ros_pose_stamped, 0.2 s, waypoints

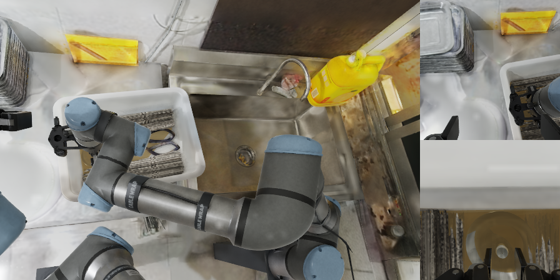R 416 288 34, 0 0 -100, 99 14 0, 28. L 375 424 416, 47 0 -88, -1 -100 -1, 88. Camera 146 196 955, 30 -30 -91, -10 -95 28
right_pose: {position: {x: 0.4165, y: 0.2879, z: 0.0340}, orientation: {x: 0.654, y: 0.756, z: 0.001, w: 0.001}}
right_gripper: {position: 0.0279}
left_pose: {position: {x: 0.3748, y: 0.4244, z: 0.4160}, orientation: {x: -0.970, y: 0.007, z: -0.242, w: 0.004}}
left_gripper: {position: 0.0876}

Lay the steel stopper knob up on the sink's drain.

right_pose: {position: {x: 0.4163, y: 0.2878, z: 0.0242}, orientation: {x: 0.654, y: 0.756, z: -0.003, w: 0.000}}
right_gripper: {position: 0.0287}
